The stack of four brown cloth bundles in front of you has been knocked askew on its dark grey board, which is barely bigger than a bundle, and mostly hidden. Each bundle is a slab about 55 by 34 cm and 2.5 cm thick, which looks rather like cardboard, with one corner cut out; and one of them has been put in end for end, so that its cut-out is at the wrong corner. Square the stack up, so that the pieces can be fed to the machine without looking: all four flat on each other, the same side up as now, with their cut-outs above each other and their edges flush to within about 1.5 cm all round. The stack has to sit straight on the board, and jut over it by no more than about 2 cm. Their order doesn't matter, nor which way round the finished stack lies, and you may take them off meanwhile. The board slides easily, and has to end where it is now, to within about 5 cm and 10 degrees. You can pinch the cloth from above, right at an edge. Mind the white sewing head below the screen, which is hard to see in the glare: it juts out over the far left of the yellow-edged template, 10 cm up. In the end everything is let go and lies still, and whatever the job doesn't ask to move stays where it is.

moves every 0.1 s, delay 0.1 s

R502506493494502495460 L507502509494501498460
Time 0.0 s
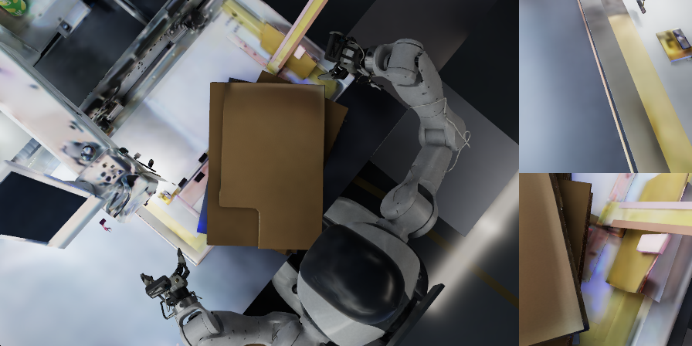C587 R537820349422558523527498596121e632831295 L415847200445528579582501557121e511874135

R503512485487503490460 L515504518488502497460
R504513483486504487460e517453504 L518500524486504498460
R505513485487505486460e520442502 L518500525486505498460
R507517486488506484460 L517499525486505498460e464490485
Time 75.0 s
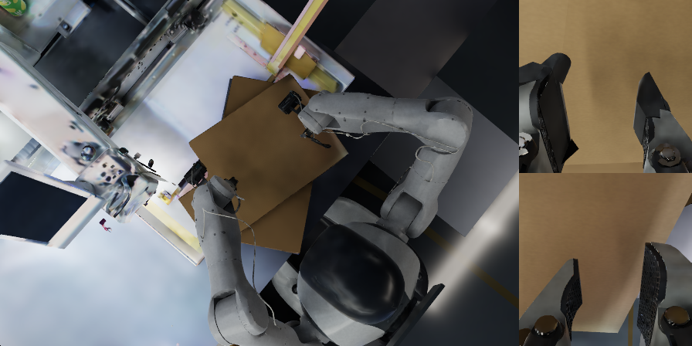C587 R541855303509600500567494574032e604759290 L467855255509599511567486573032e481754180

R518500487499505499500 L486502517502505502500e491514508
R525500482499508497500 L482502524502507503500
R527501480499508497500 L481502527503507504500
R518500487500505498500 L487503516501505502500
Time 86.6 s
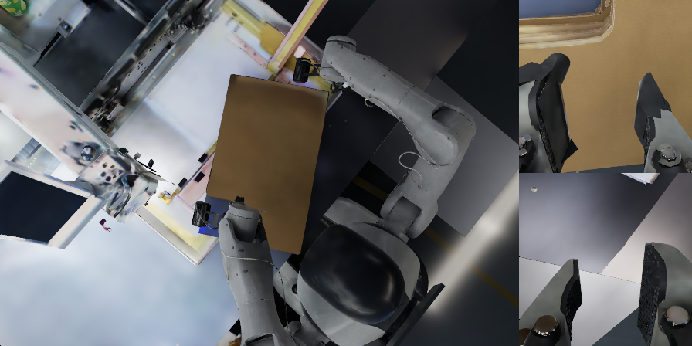C587 R552835338515599507518490598032e599752283 L474835238489599513519490598032e499736161

hold
hold
hold
hold
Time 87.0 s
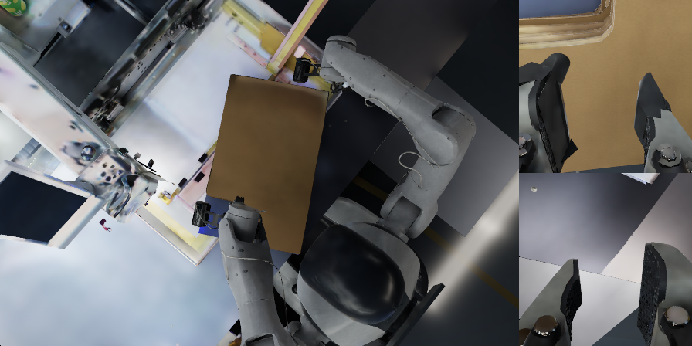C587 R552835338515599507518490598032e599752283 L474835238489599513519490598032e499736161

done
